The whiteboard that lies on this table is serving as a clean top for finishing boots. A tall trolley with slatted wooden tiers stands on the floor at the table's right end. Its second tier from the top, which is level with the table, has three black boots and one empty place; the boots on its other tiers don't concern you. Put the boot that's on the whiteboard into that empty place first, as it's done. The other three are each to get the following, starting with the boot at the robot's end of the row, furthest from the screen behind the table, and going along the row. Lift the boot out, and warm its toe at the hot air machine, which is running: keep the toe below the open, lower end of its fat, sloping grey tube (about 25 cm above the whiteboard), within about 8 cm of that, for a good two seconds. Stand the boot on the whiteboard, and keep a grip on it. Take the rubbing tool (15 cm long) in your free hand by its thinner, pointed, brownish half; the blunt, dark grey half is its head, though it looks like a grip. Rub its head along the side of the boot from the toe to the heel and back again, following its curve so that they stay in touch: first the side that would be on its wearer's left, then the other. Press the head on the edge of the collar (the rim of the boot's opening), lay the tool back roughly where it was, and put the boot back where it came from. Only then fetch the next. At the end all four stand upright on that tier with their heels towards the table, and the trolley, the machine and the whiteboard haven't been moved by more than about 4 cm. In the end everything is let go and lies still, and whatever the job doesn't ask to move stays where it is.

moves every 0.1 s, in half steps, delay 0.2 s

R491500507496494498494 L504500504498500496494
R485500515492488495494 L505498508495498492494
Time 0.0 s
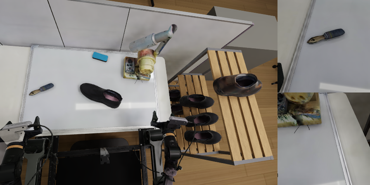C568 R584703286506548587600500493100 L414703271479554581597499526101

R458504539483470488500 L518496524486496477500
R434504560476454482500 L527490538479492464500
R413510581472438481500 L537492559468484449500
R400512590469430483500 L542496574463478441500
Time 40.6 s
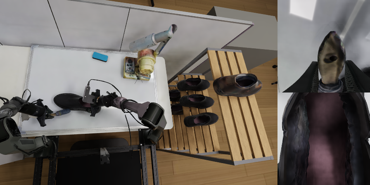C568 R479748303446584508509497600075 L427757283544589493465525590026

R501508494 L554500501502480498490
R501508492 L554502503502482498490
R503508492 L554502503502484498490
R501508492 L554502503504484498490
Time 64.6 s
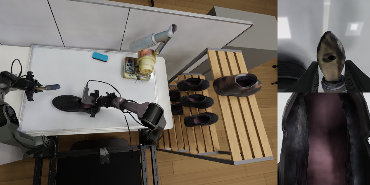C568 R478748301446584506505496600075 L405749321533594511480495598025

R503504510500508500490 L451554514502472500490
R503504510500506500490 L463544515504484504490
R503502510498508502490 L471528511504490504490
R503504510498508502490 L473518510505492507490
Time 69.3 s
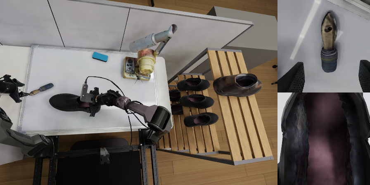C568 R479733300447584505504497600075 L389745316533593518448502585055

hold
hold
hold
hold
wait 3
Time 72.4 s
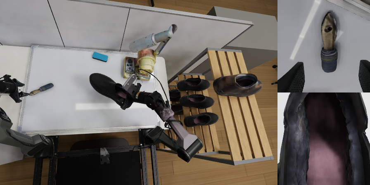C568 R525704310448579532552500585075 L389745316533593518448502585055

R629462497512556503490
R623470497510558501490
R617478496508558501490
R613484496506560501490
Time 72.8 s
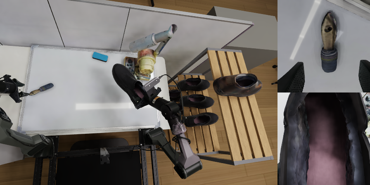C568 R550694310461574556579495561075 L389745316533593518448502585055

R611490494504562500490
R609496492502564500490
R609498490502566500490
R608504483500566502490
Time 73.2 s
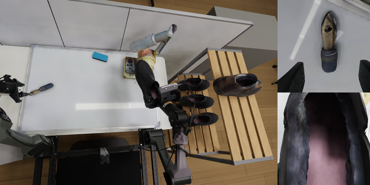C568 R568690309483571568595493530075 L389745316533593518448502585055

R608506479498566502490
R607512471496568502490
R603516465496568504490
R604518457498572504490
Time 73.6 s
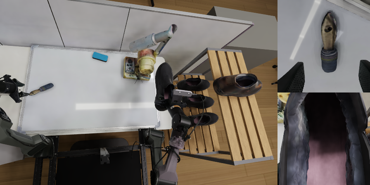C568 R586690307510571569599494491075 L389745316533593518448502585055

R607522449498574502490
R604524439500574502490
R602522433502576500490
R599520426505574494490
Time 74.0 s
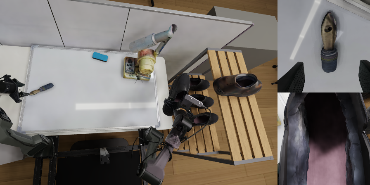C568 R602693299535573558588496452075 L389745316533593518448502585055

R597518422507572491490
R598520414505572486490
R598522408503568486490
R594526408501562486490
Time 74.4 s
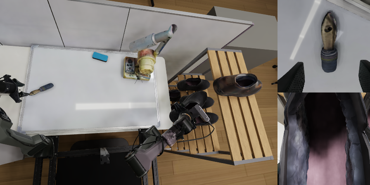C568 R617697287557573539559497419074 L389745316533593518448502585055

R592528408497558484490
R590538416495548488490
R591546420495542492490
R595558426492532497490
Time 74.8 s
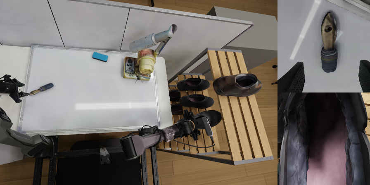C568 R631701272572568516525495403074 L389745316533593518448502585055

R596566432490524501490
R597576448491512507490
R594586460493506511490
R586586475497500514490
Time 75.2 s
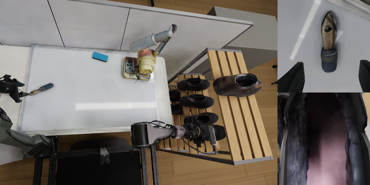C568 R645712260571570499505493400074 L389745316533593518448502585055

R583582487501498514490
R579570497503498510490
R576564501505498508490
R566560502505500507490
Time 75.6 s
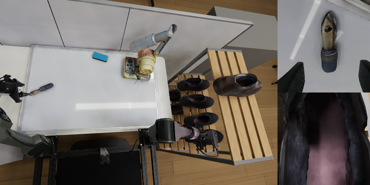C568 R657728257561579497505493400074 L389745316533593518448502585055

R554558501505502507490
R536556501503502506490
R524552500501500506490
R514546499499500506490
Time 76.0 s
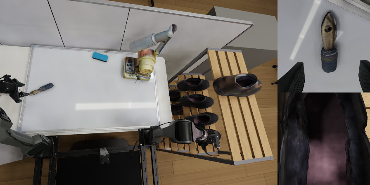C568 R666739257556583500505497400074 L389745316533593518448502585055

R510540499
R508532499
R504536500
R496538502
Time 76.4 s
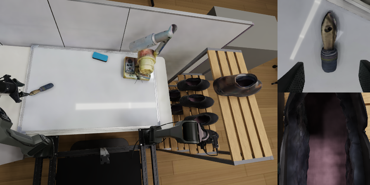C568 R669746257554584500504498400075 L389745316533593518448502585055

R490538501499498506490
R486536503499498508490
R482534502499496508490
R480532502499496508490
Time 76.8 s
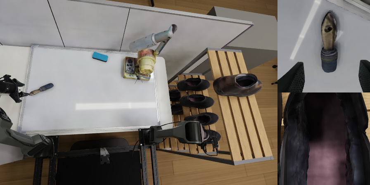C568 R671748257556583500503498400074 L389745316533593518448502585055

R478532502499496510490
R478530502499498510490
R476528502499498510490
R476528504499498510490
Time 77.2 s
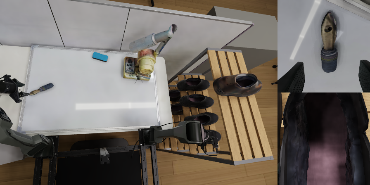C568 R672748257557582500503498400074 L389745316533593518448502585055

R476528504499498510490
R478528502499498510490
R480526502499498510490
R482522502501498510490
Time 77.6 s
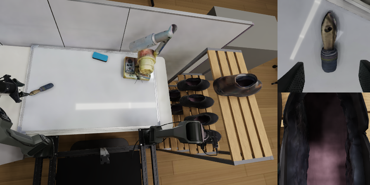C568 R672749257557582500503497400075 L389745316533593518448502585055

R486516503501498508490
R488510503501498506490
R488510503501498506490
R490510503501498506520
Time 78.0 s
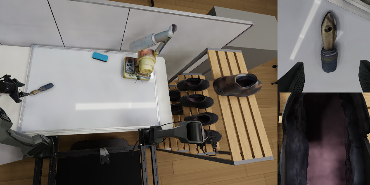C568 R671750257556583499503497400074 L389745316533593518448502585055

R490510503501498506520
R492508501502498504517
R502494500
R504494500
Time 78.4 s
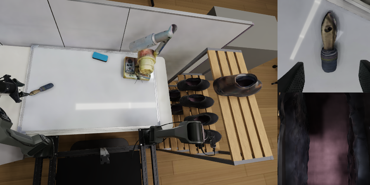C568 R669752257553585500504498400091 L389745316533593518448502585055

R502494500
R500488500
R498480502
R488458501
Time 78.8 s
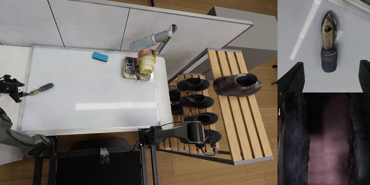C568 R669752257553585501505498400093 L389745316533593518448502585055

R480434498502504498500
R466408497500504496500
R452394494500506496500
R442392499498504496500
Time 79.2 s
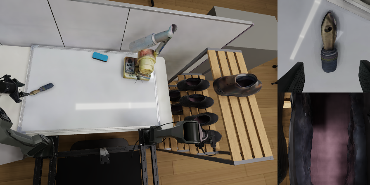C568 R665747258551586501507498400093 L389745316533593518448502585055

R436396502496500498500
R435416526498498504500
R439432551499496510500
R460450589503496514500
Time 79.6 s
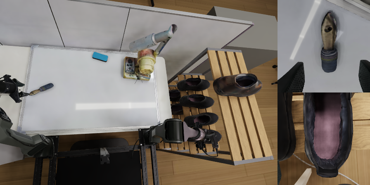C568 R654732257550587500507496400093 L389745316533593518448502585055

R480462613505496514500
R514476612504494498500
R541492602503492484500
R558506571504492472500
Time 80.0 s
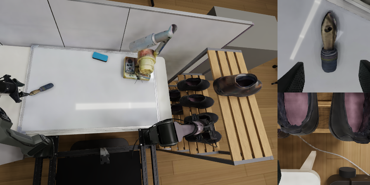C568 R646727271540592502513496401093 L389745316533593518448502585055

R570510550509494463500
R557506531511498469500
R540504522510500477500
R527494516507502487500
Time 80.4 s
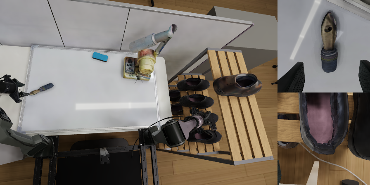C568 R651730280547588503517495402093 L389745316533593518448502585055

R519490514507502491500
R513488511507500493500
R513486513507500493500
R513486513507500493500
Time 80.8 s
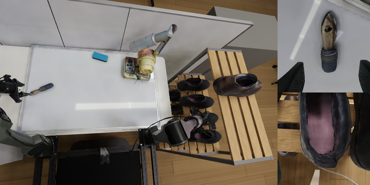C568 R655732281552585505517495402093 L389745316533593518448502585055

R513486513507502493500
R511488511507502495500
R507490509505502494500
R505490507
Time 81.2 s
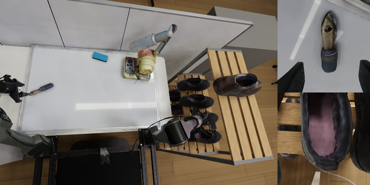C568 R655732282554584506517496402093 L389745316533593518448502585055

R504492504
R504494502
R504494500
R502494500
